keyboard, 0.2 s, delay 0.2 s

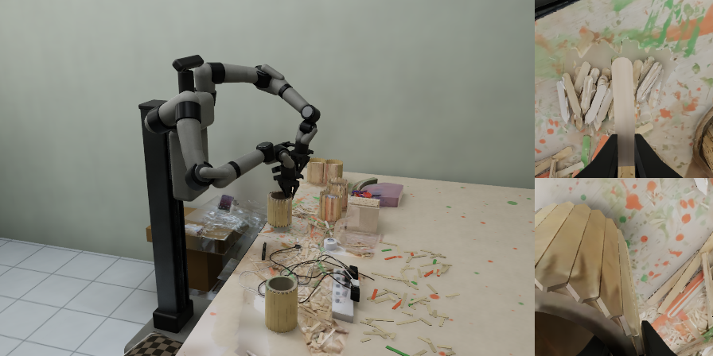R 85 725 1764, 6 100 3, 91 -7 42, 16. L 129 681 1948, -11 99 9, 61 -1 79, 9. Camera 857, 0 34 94, 100 0 0

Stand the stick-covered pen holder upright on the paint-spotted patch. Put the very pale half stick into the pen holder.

R> a1 f10 w3 x16 L> x6
